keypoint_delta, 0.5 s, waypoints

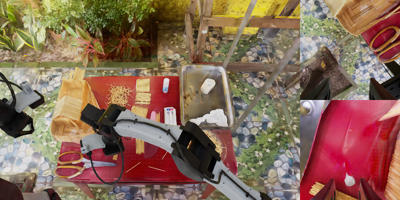R -147 837 267, -19 98 -9, -34 2 94, 28. L -375 656 280, 9 99 10, 80 -1 -59, 44. Camera 856, 0 87 49, 100 0 0

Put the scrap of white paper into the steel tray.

R503507498495500506498498498 L500500500504499497496499503
